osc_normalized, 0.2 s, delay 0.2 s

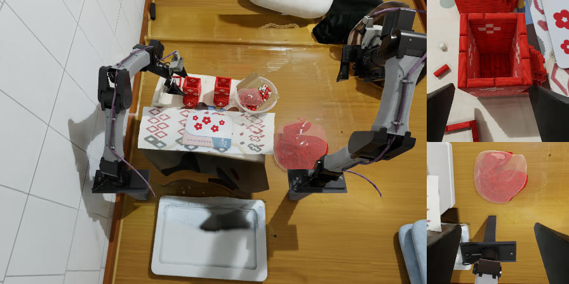R 271 -445 304, 47 1 -89, -1 -100 -2, 87. L 423 153 57, -19 -87 -44, -98 21 1, 87. Camera -240 6 991, 38 2 -92, 0 -100 -2

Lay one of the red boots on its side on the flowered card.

[0.000, 0.000, 0.000, 0.000, 0.000, 0.000, -1.00, 0.000, 0.000, 0.000, 0.000, 0.000, 0.000, -1.00]
